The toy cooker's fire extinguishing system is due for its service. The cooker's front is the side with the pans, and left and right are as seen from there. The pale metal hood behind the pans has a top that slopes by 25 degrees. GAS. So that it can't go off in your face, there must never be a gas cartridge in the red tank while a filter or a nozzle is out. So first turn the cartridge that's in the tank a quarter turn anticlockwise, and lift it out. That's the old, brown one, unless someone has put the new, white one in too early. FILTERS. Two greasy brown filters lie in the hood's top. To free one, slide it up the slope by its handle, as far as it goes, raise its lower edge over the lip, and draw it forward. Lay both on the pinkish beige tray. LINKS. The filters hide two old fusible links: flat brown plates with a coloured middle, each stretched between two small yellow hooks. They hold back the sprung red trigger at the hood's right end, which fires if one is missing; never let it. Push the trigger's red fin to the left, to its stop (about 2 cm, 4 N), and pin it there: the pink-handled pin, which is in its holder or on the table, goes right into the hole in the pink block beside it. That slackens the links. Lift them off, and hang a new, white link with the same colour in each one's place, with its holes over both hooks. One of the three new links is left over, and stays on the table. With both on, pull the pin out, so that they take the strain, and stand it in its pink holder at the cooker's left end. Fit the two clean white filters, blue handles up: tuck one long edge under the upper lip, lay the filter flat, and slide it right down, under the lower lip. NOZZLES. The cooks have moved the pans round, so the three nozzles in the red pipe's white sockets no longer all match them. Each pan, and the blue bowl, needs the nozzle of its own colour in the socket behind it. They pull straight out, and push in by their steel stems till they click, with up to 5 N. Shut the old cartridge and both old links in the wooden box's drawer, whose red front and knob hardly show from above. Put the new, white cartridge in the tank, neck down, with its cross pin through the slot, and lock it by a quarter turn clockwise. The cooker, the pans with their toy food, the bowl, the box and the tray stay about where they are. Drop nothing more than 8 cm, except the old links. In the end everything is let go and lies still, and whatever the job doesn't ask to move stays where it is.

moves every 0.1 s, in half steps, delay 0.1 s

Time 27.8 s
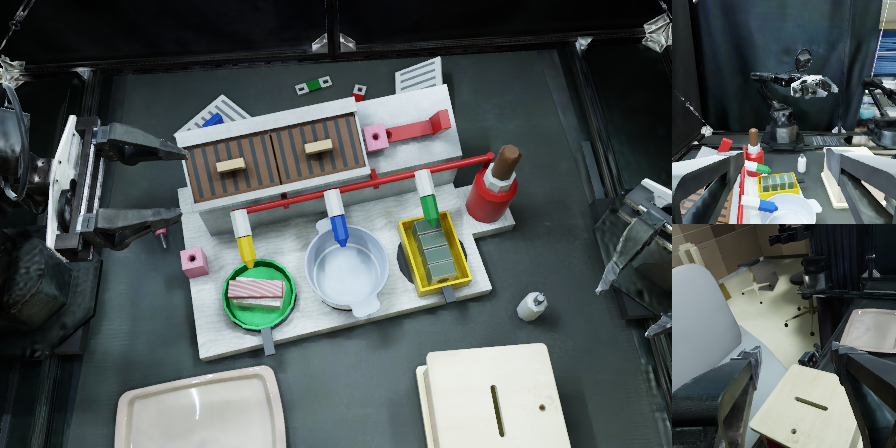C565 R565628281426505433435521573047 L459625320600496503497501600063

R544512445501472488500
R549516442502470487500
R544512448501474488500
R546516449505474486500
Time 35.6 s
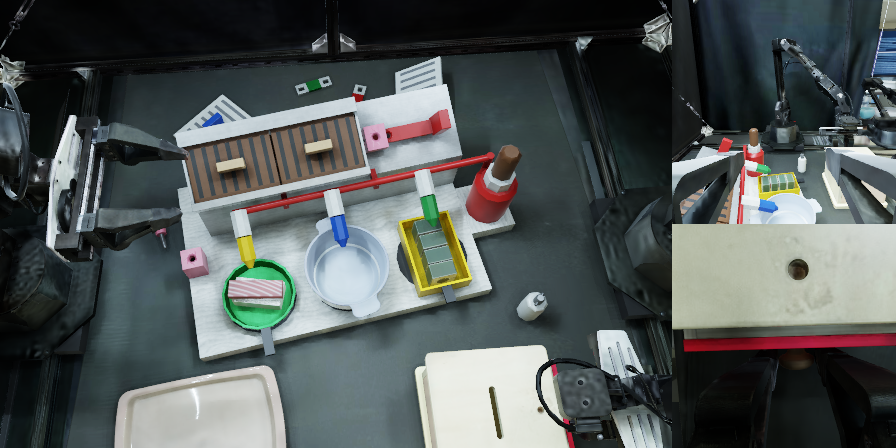C565 R570690272458591497494501600025 L459625320600496503497501600063

R573506513
R573508513
R575508514
R573506513
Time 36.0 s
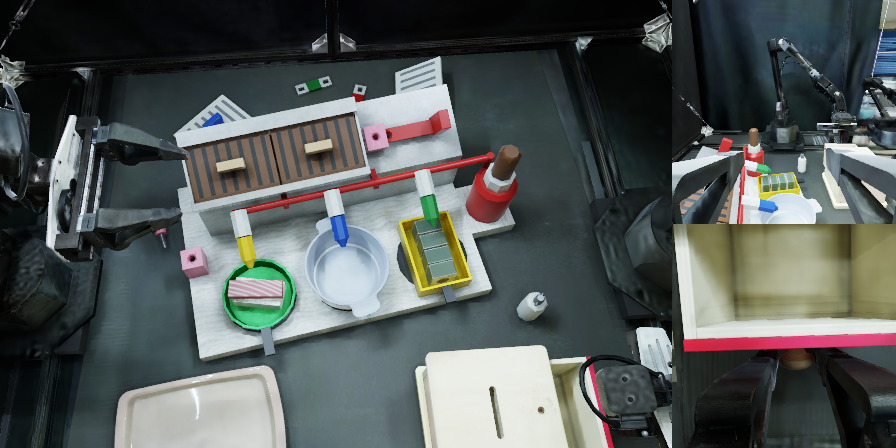C565 R581690272458591497494501600025 L459625320600496503497501600063

R552508511
R528508509
R513508510502496497523
R511508508502496497523
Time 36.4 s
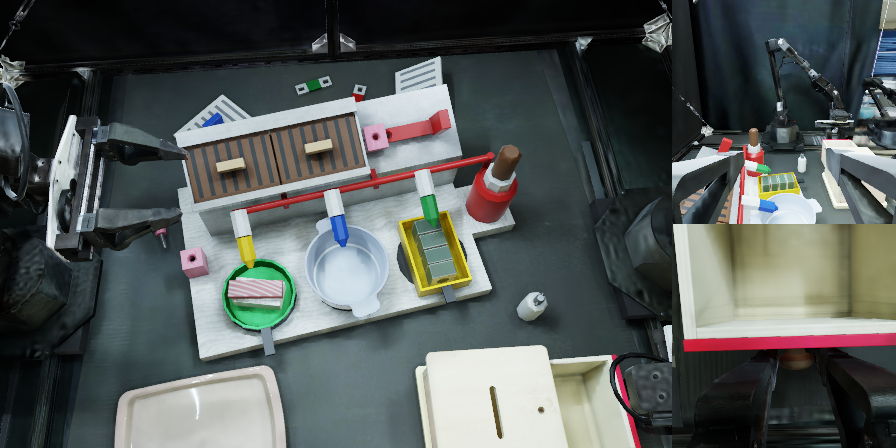C565 R586690273458591496494501600035 L459625320600496503497501600063

R510506507501496498518
R507506510
R507506510
R506506509
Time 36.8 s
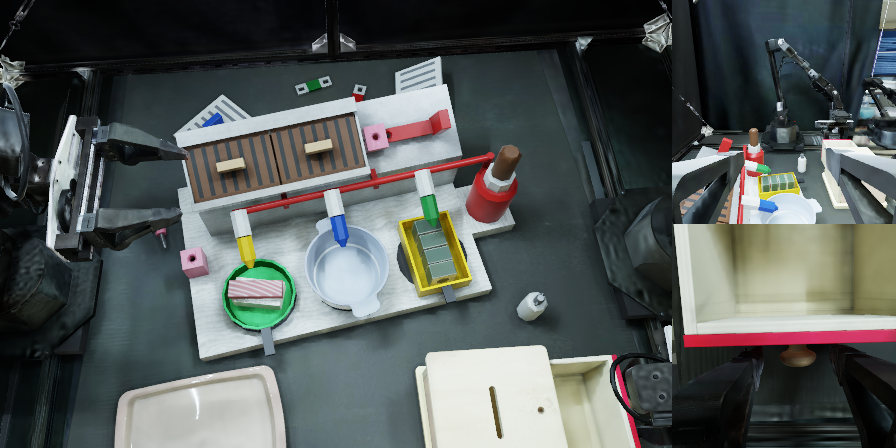C565 R587691272459591496494502600045 L459625320600496503497501600063

R506504509
R512488511
R518474513
R523462510
R525456504
R524442508508500496500
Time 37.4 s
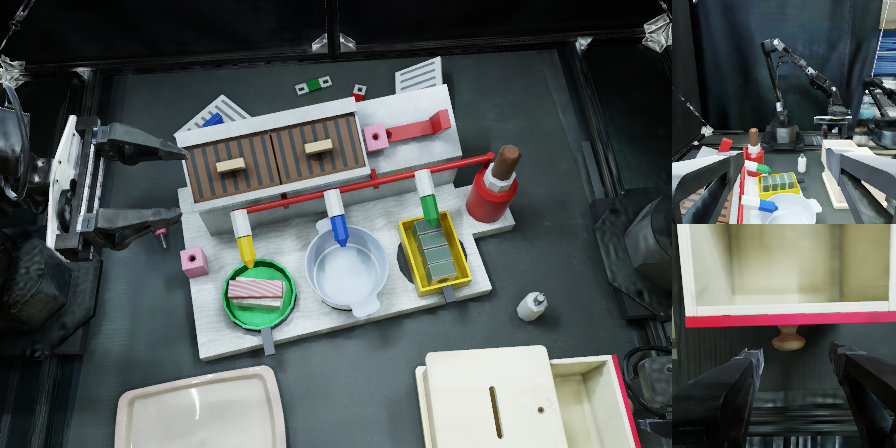C565 R589685274459591497494501600045 L459625320600496503497501600063

R525428517515502494500
R512416544523504490500
R500408563524504485500
R482416584522506481500
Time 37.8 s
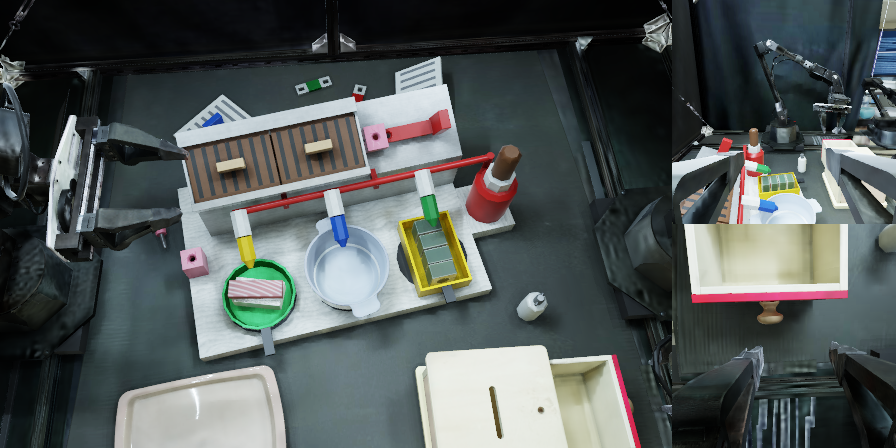C565 R592671280464593508494489599045 L459625320600496503497501600063

R469424594519506479505
R464442588513506480505
R465456576509504482500
R468464569506502482500
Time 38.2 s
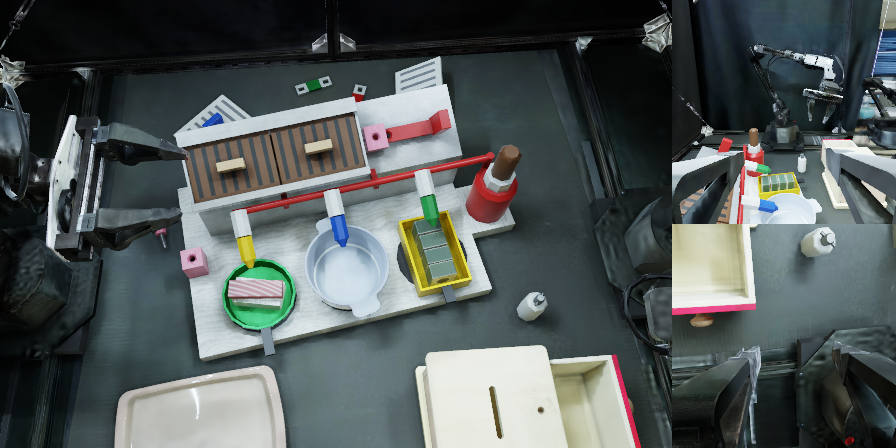C565 R586660296476595518495480598050 L459625320600496503497501600063

R480476543503502490500
R477480540500502490500
R471478548500498487500
R462474564499502484500
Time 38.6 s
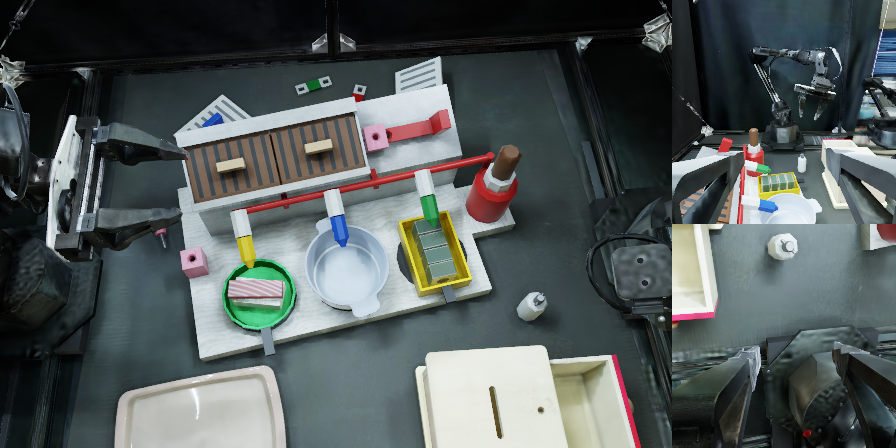C565 R581656305483597520492479597050 L459625320600496503497501600063

R475482543500502490500
R474484541497500490500
R469482547496494489500
R459480564494500488500
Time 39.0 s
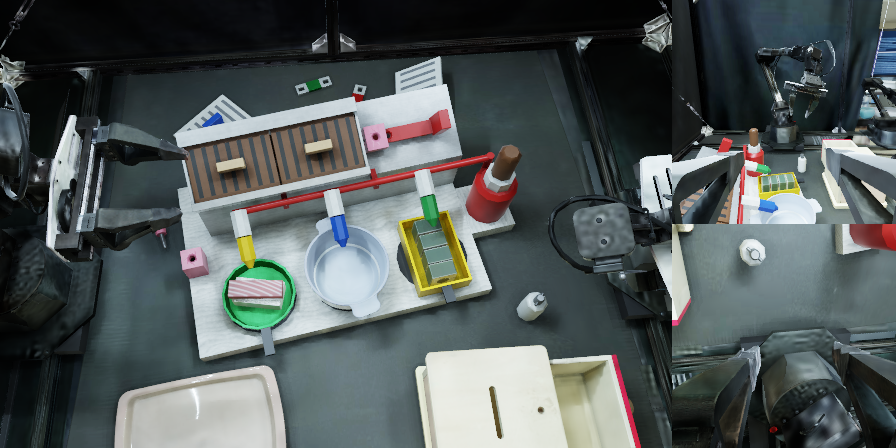C565 R576652315490598519489480597050 L459625320600496503497501600063

R473488542496502492500
R473490539493500492500
R466488545492494491500
R457486563490498490500
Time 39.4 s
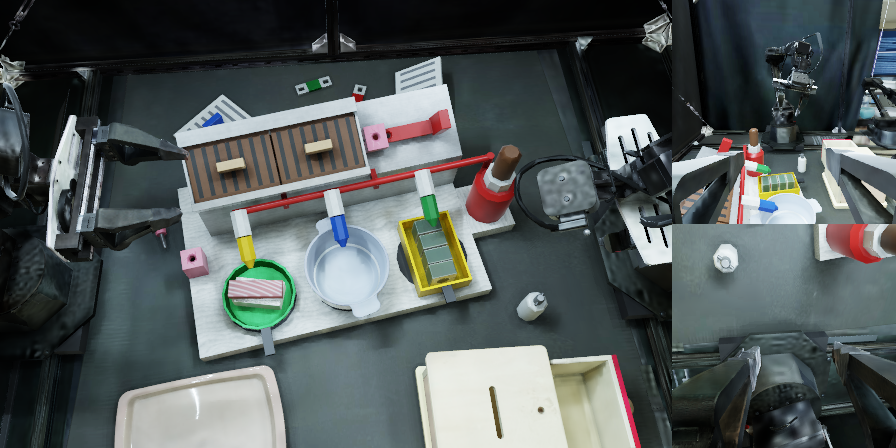C565 R570650326497599515487485598050 L459625320600496503497501600063

R469490541492498494500
R465494539492496497500
R461496545490492497500
R454496561488496496500
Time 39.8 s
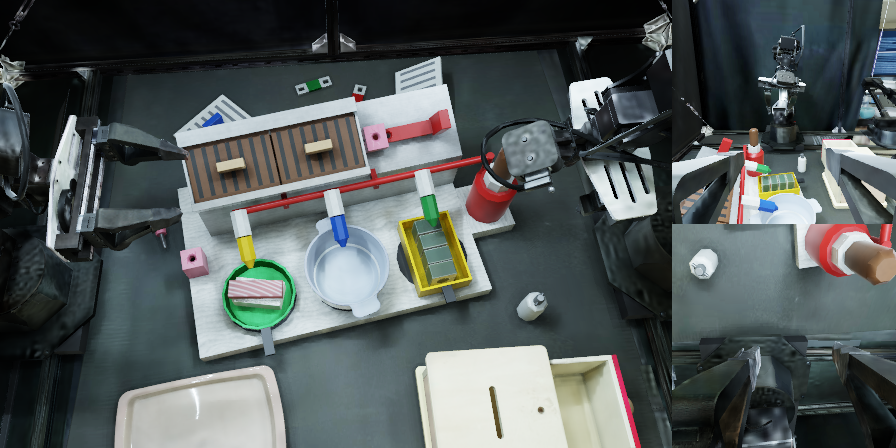C565 R565649333500599511484489598050 L459625320600496503497501600063

R466496542491498498500
R469500534491496498500
R468504529490494500500
R469506534492496501500
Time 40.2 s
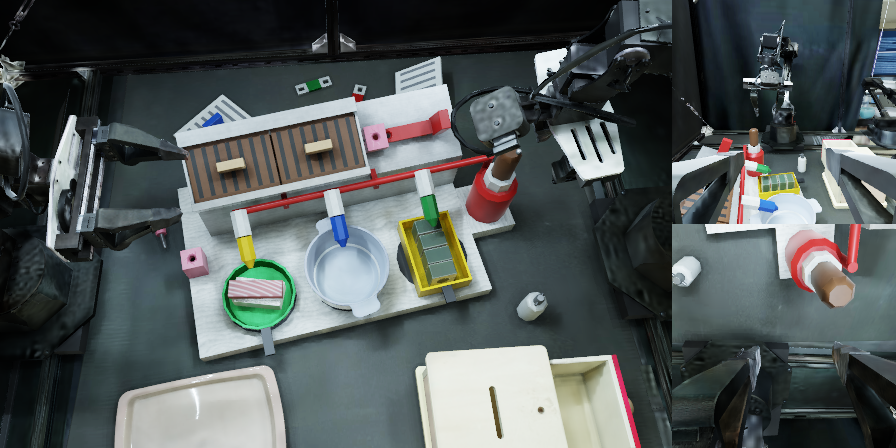C565 R560649341502600506482494598050 L459625320600496503497501600063

R473506529493496502500
R477504520493496502500
R482502514493496502500
R486504509495496504500
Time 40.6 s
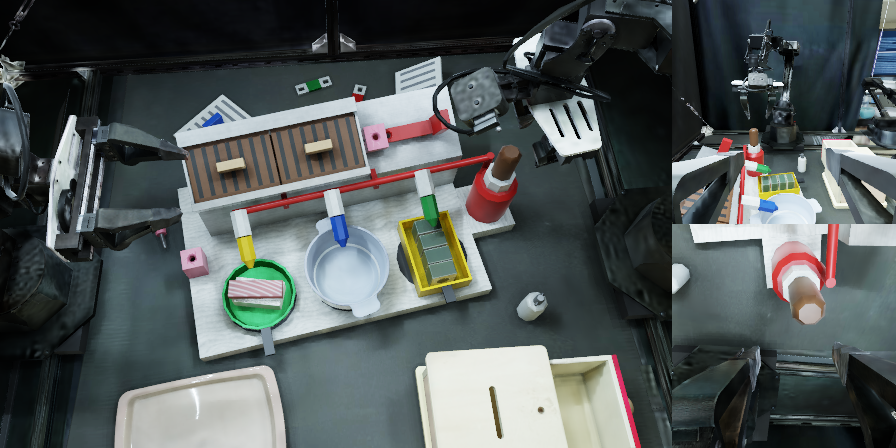C565 R556650346502600503480497598050 L459625320600496503497501600063

R490508507
R489510504
R489512504494496501500
R491514506494496501500
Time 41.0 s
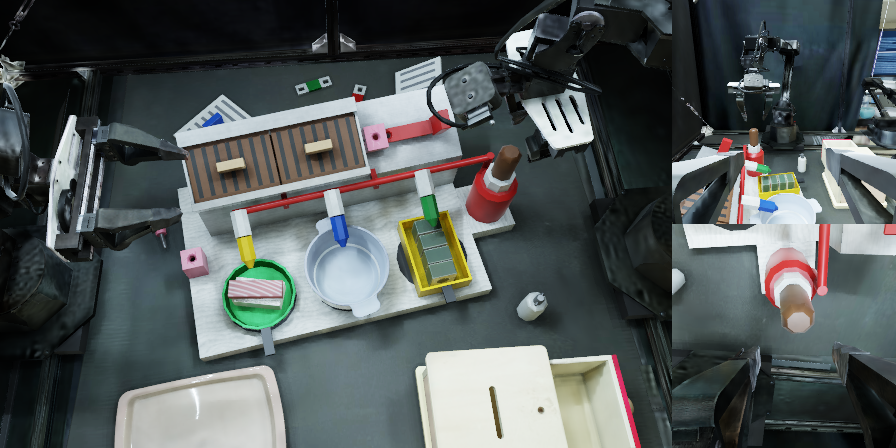C565 R555651348501600502479498598050 L459625320600496503497501600063

R493510502
R496506499
R498504496
R498504496
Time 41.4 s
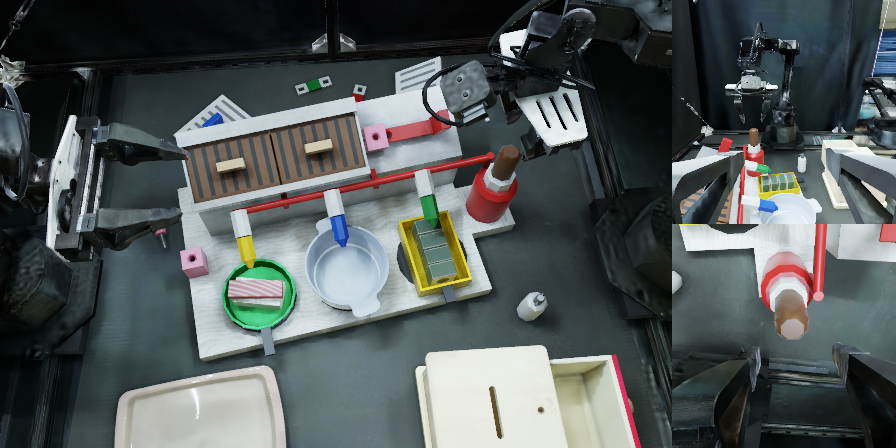C565 R554652349500600501479499598050 L459625320600496503497501600063

R498504496
R499504494
R499504494
R499504494
R501504496
R499502494
R501502496
R501504496
R500504497
R500502497
R501502496
R501502496
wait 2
R501502496
R501502496
hold
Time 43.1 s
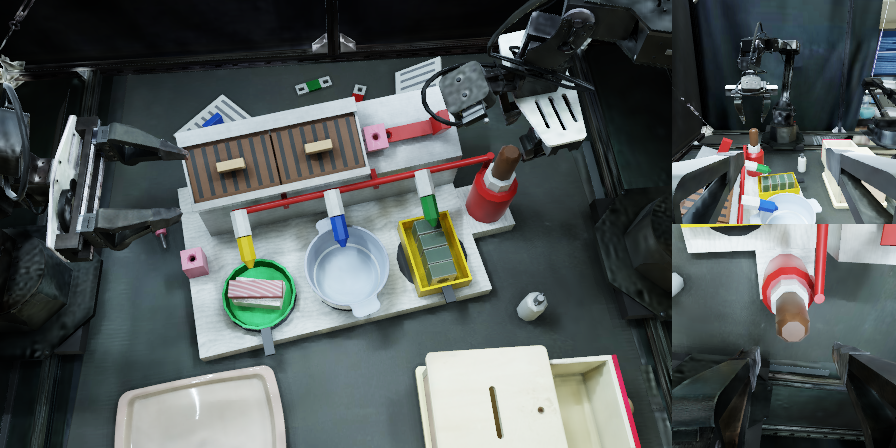C565 R554652349500600500478500598050 L459625320600496503497501600063

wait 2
R500520500
R498536499
R497550500
R500558500
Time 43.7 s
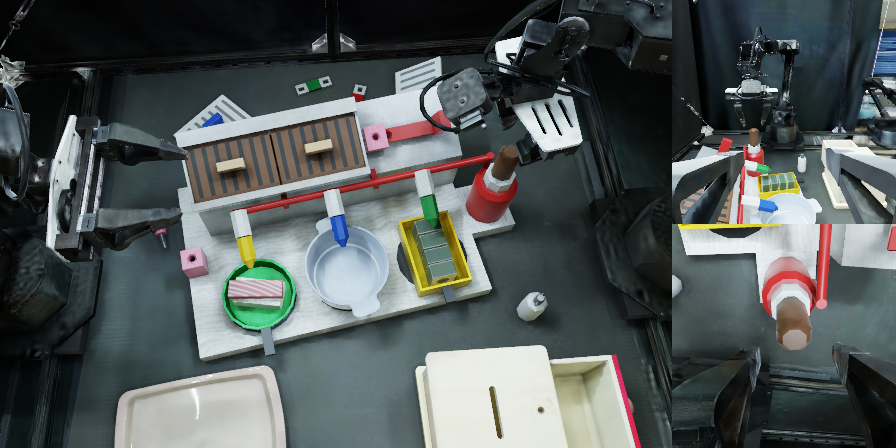C565 R553658349500600500478500598050 L459625320600496503497501600063

R501548498
R501534498
R501518498498500499460
R501510498498498499460
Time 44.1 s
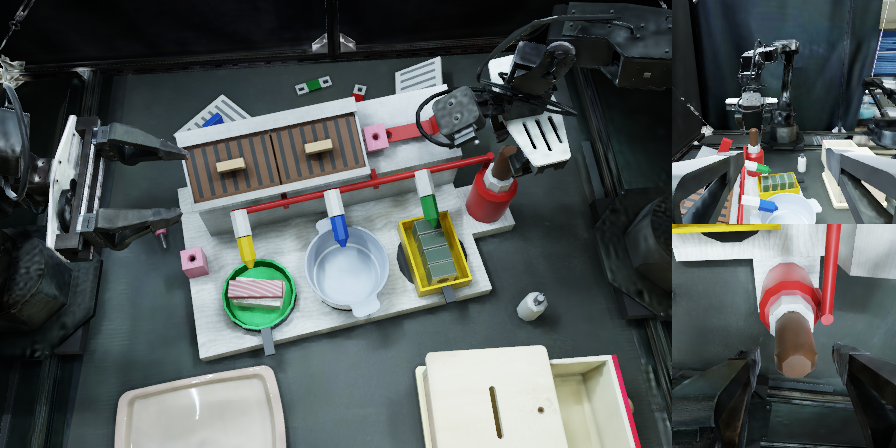C565 R553663349500600500478500598037 L459625320600496503497501600063

R501506498498498499464
R503504500500500500473
R501504498500500500473
R503504500500500500473
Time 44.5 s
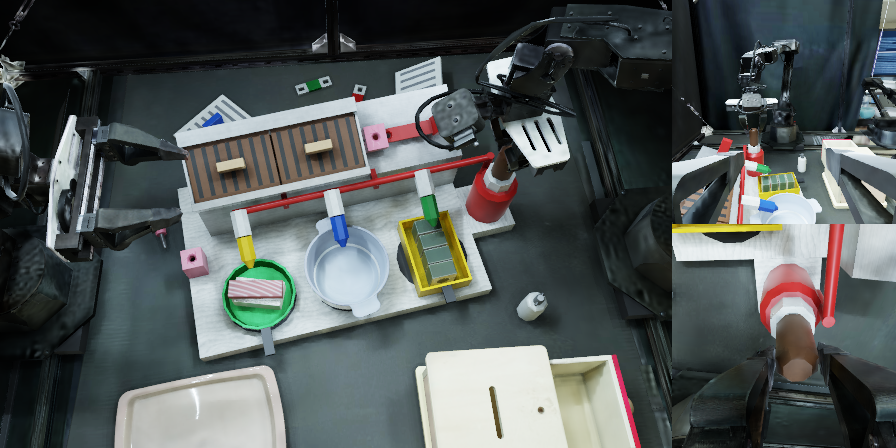C565 R553663349500600500477500597028 L459625320600496503497501600063

R503504500500456500490
R503504500500410500490
R503506500501388498490
R503506500503384500490
R503504500502382501490
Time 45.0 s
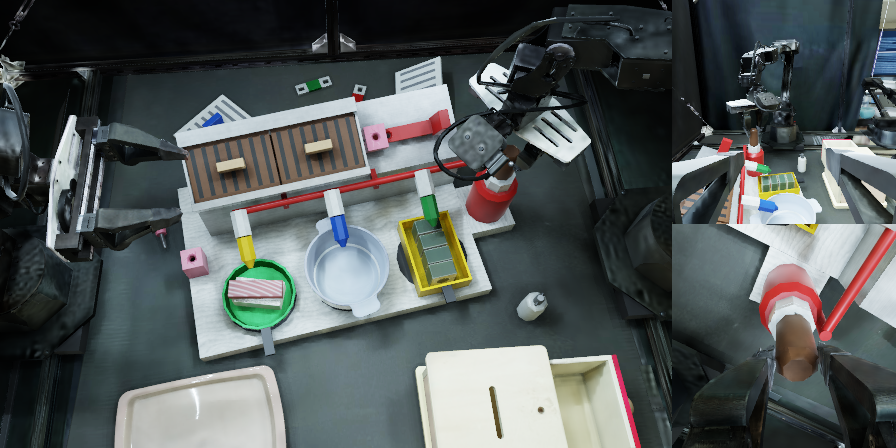C565 R553663349500600499423501564028 L459625320600496503497501600063

R501504498502382501490
R501504498502382501490
R503506500503382500490
R503504500503426500490
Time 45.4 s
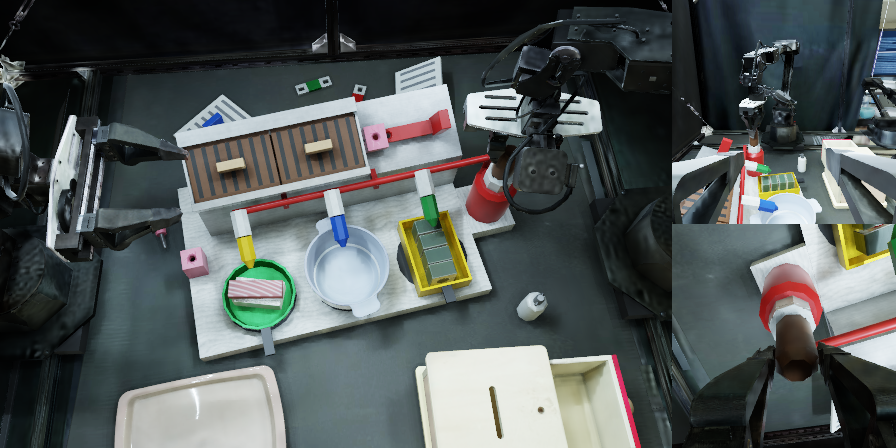C565 R553663349500600499401500485028 L459625320600496503497501600063

R503506500501472498490
R502494501
R502484501
R500466500
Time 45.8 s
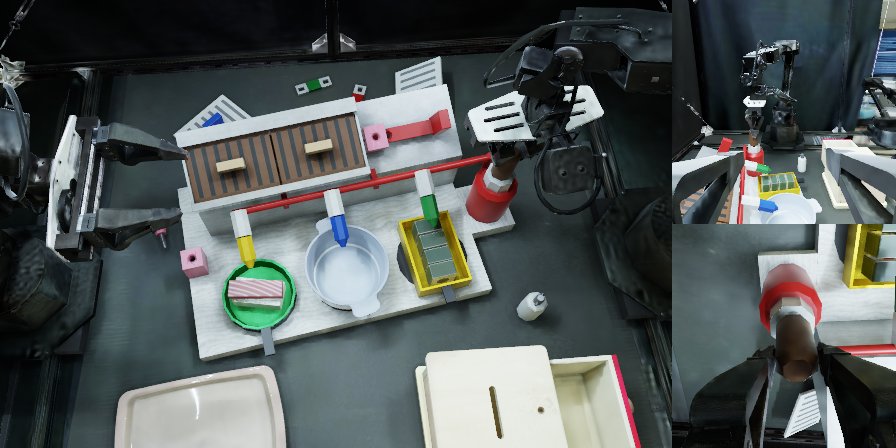C565 R553662349501600499402501478028 L459625320600496503497501600063

R500448500
R505438476502490501490
R509434454500478503490
R512450431500472503490
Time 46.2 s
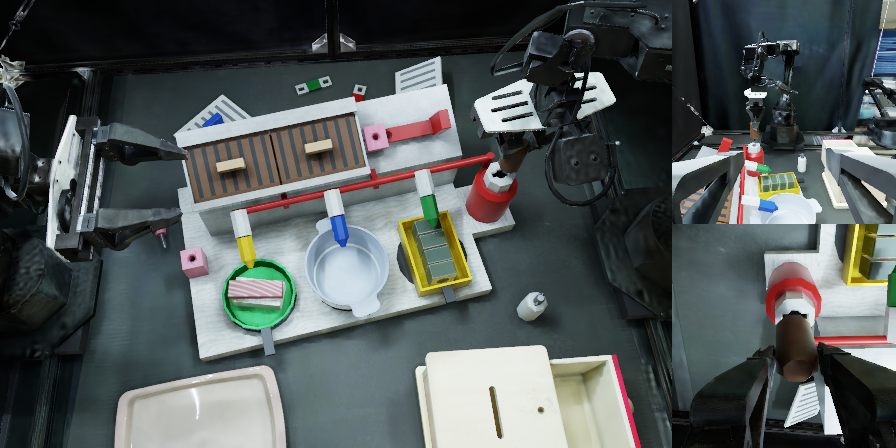C565 R554654345501600499404501473028 L459625320600496503497501600063

R514464422500472503490
R514474418500472503490
R511484443500482500490
R515492444500484500490
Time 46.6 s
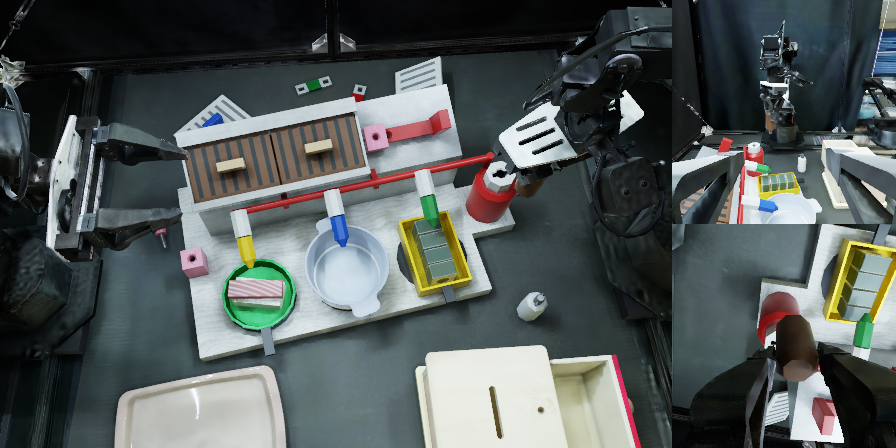C565 R556649332500600499410500457028 L459625320600496503497501600063

R518496436501482498490
R522498419501476498490
R518500440500482497490
R518504443500482497490
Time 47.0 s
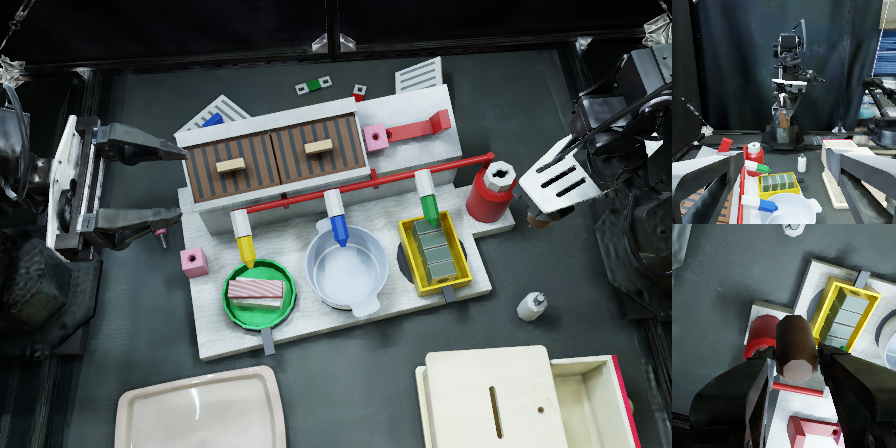C565 R558648321500600499416499446028 L459625320600496503497501600063

R520504437501482498490
R525506421501476498490
R518504443501482498490
R517508445501482498490
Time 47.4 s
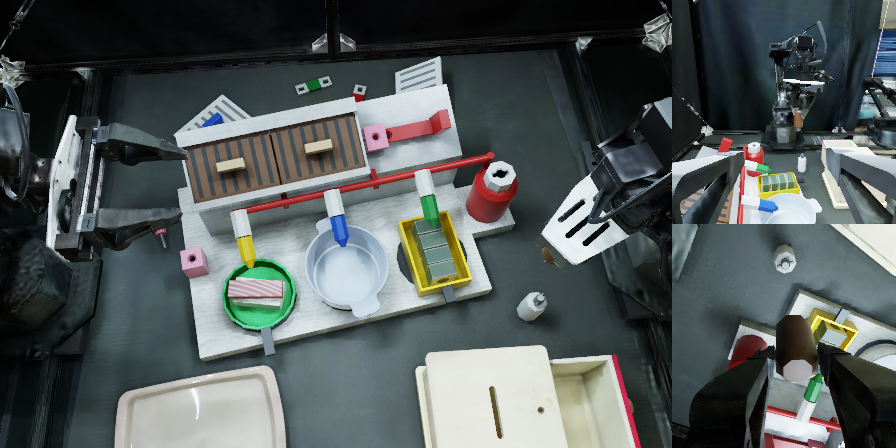C565 R561649309500600499423499436028 L459625320600496503497501600063

R517512438501482498490
R522514421501476498490
R516510442500482500490
R515512444501482498490
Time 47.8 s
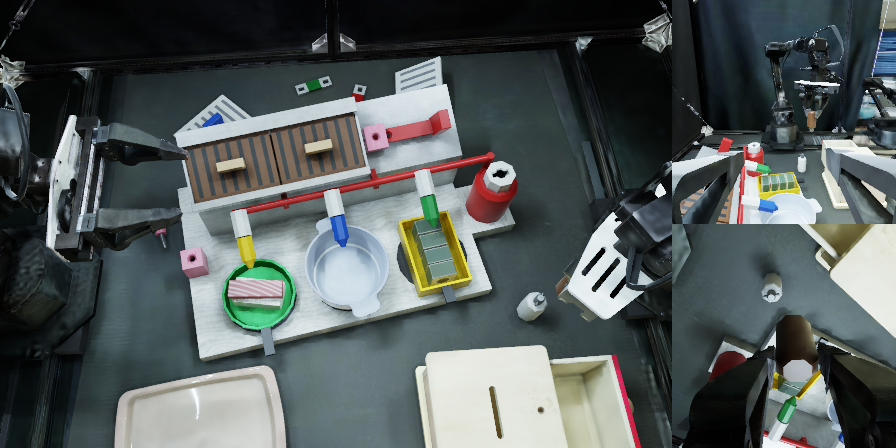C565 R564650298500600499431500427028 L459625320600496503497501600063

R514514438501480498490
R518516420500476500490
R510508440499482502490
R507510448499484502490
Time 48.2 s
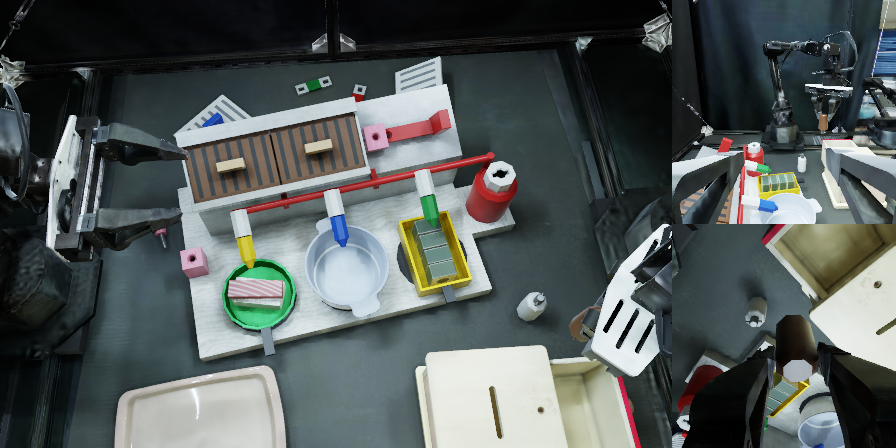C565 R567654287501600500442501419028 L459625320600496503497501600063

R506512452499486502490
R509512449499486502490
R507510455499488502490
R505508464499490502490
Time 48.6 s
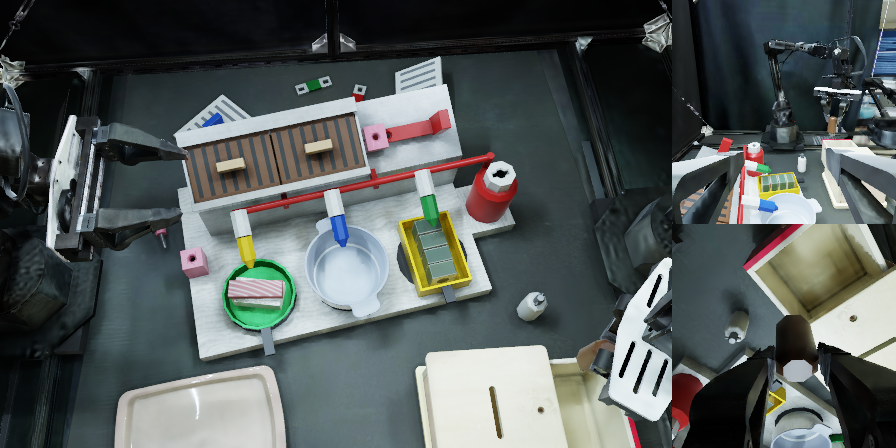C565 R568657280501600500448501415028 L459625320600496503497501600063

R503504472499494502490
R501504478499494502490
R499506482
R499508484499494502490
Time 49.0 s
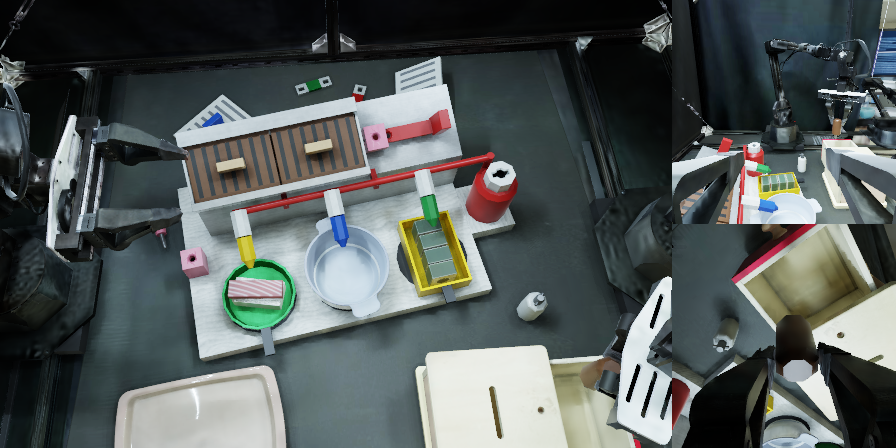C565 R569658277501600500451501413028 L459625320600496503497501600063

R501510486499494502490
R504512488500494500490
R504512491502494501490
R506510495
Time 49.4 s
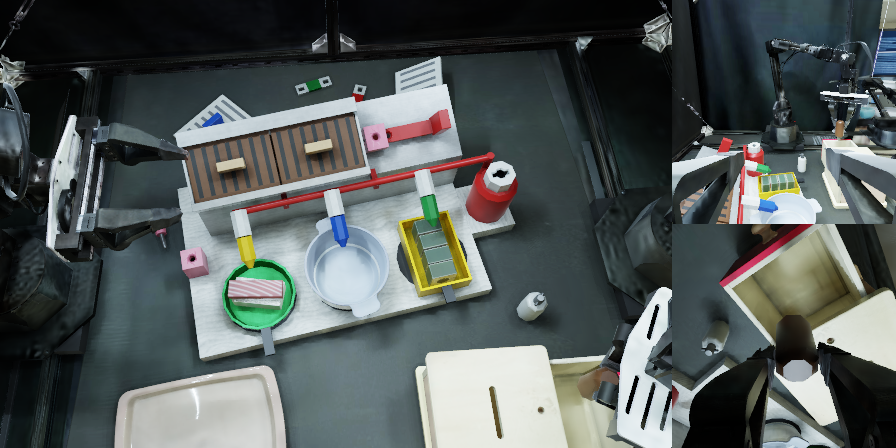C565 R568660275500600499453500412028 L459625320600496503497501600063

R504508498
R504506501
R504504501
R504504501
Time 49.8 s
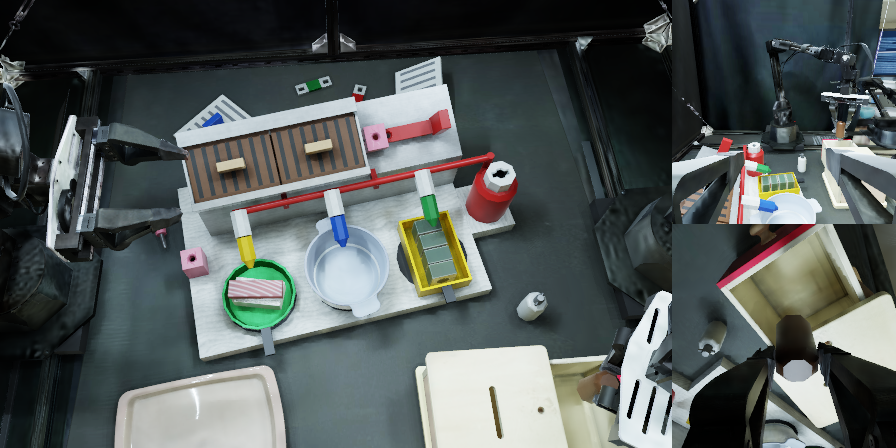C565 R568660275500600500454500411028 L459625320600496503497501600063

R504504501
R504502501
R504502501
R504504501
R504502501
R504504501
R504502501
R504502501
R504502501
R504502501
R504522501 L514500501501500508500
R507542500501496498490 L530500500504500518500
R506556499 L548496503505498529500
R506558502 L559496505508498536500
R504558501 L564498511508496539500
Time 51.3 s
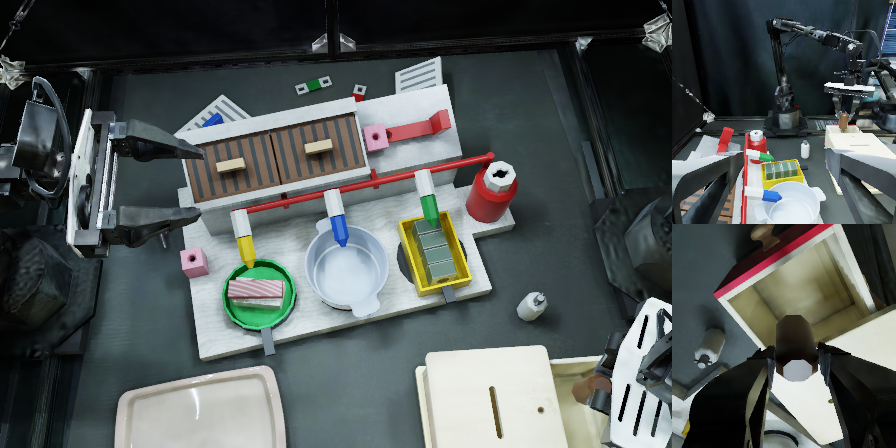C565 R569670275500600500455500411028 L467627322599516504496497600063

R504558498 L564500516508494539500
R503560500 L561500522511490538475
R503560500 L559500525514490538475
R504558501 L557502528514490538486
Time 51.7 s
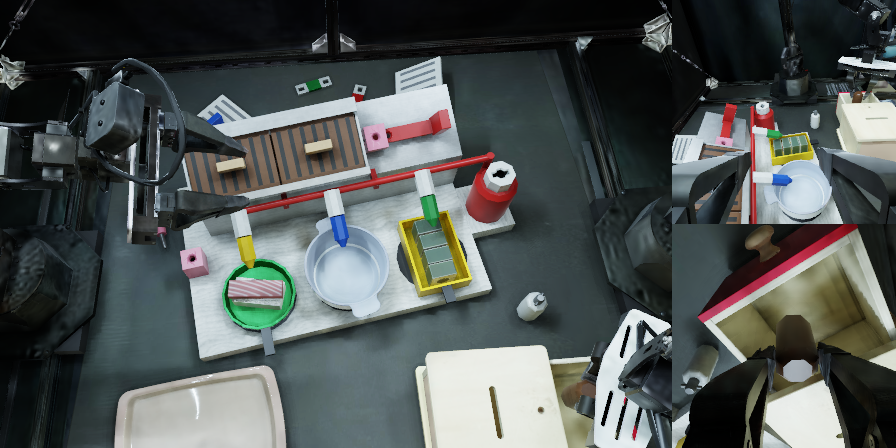C565 R569679275501600500455500411028 L477630325592538510493492599040

R503558502 L554504528509490537500
R503538502501498498514 L551504531511488536500
R503518502501500498509 L547506533511488536500
R502508501500500500507 L543508535511486536500
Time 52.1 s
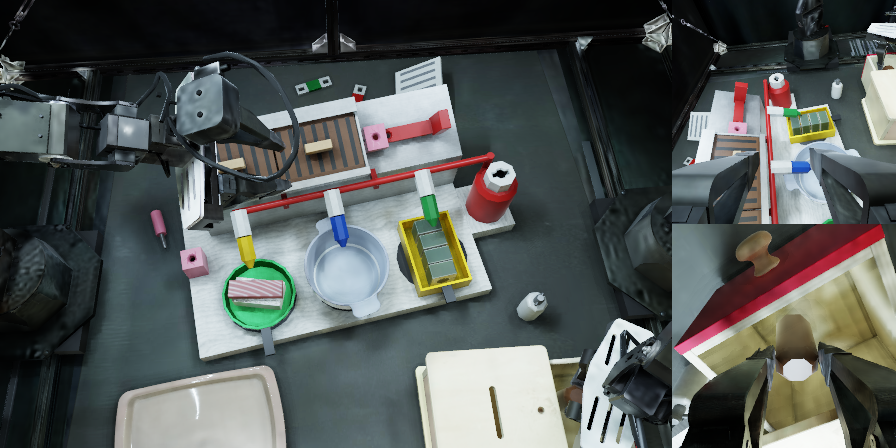C565 R569685274501600500456500410037 L486634331578559519488484598038

R503504502 L542508537509486534500
R503504502 L538510536510484533500
R503502502 L534510538510484533500
R503476502 L525514539510482533500
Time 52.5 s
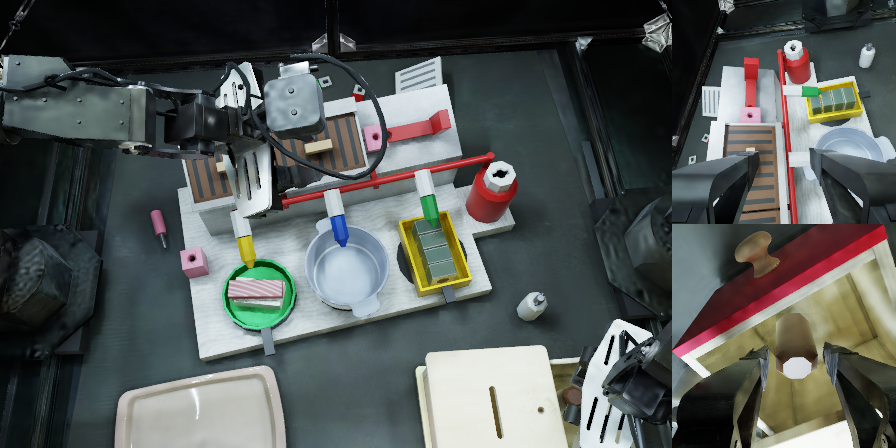C565 R569685275501600500456501410037 L493641338557577530484474595038

R503450502 L521516539510482533500
R498430499 L513516540509482532500
R496428495 L505514536509482527500
R498440493 L501504531508486519500
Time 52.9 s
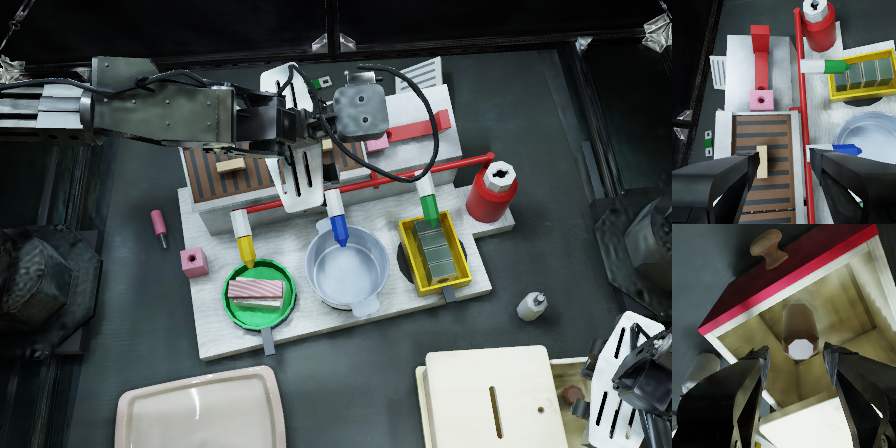C565 R570677276502600501456502410037 L495647343537585538482466592038

R498464493 L495500526506488515500
R498480493 L489498522503488512500
R496488492 L487496520503490510500
R496488492 L490490520504492505500
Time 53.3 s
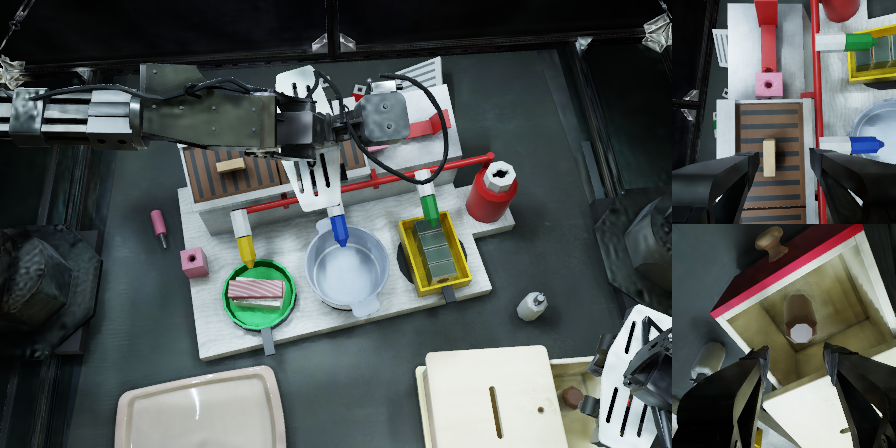C565 R570674276502600502456502410037 L494652347525588542481462591038

R496488492 L494486515503494502500
R498490493 L492484511503494502500
R498490493 L489482512504494501500
R496490492 L489482512503496500500
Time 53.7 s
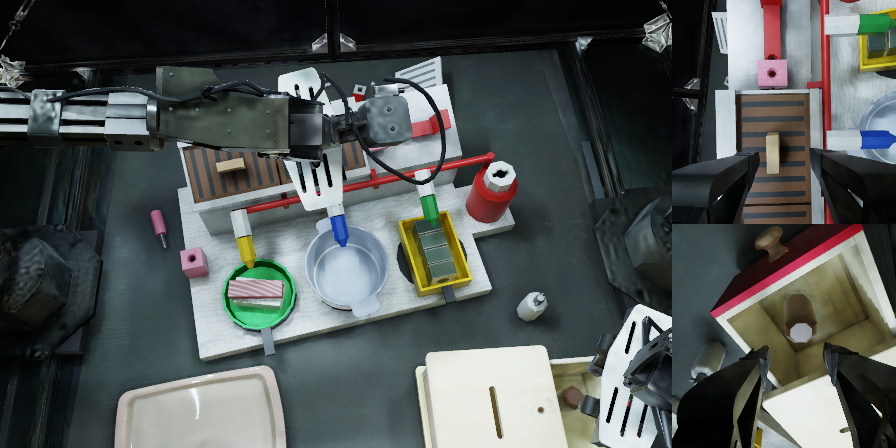C565 R570674276502600502456502410037 L492654348518588544481460590038

R495490494 L487482510503496500500
R496490492 L490482510
R496490492 L492482507
R496490492 L494480505
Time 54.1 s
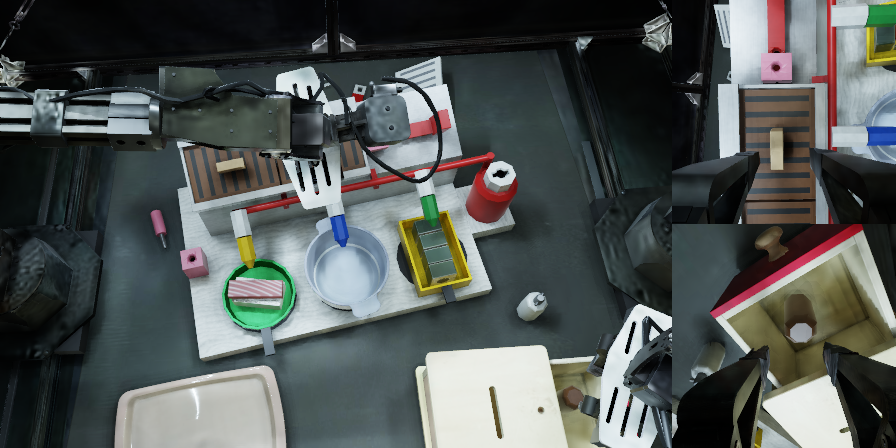C565 R570674276502600502456502410037 L491654349517588544481459589038

R496490492 L495480506
R496490492 L495480506
R499492494 L495480504
R500494497 L495480504
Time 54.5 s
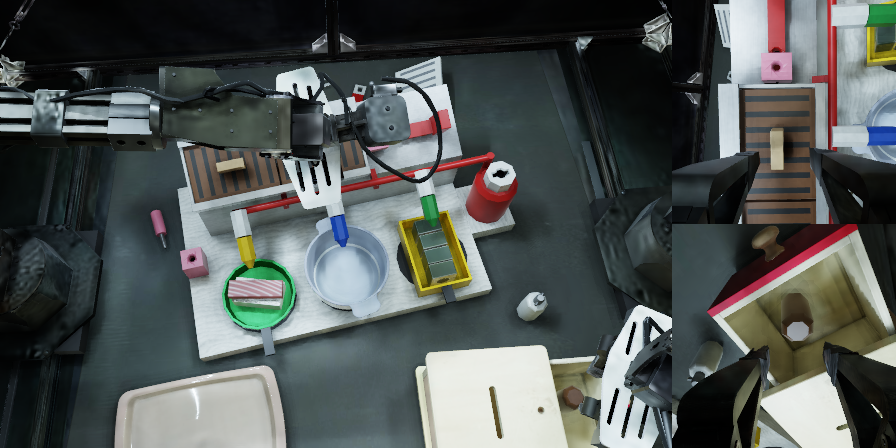C565 R570673275501600501456501410037 L491654349517588544481459589038

L495480504
L494482505
L495480504
L495480504
L495480504
L496480505
L496480505
L496482505
L498480503
L493496512499498494500
L489510522500496493500
L488520526500496493500
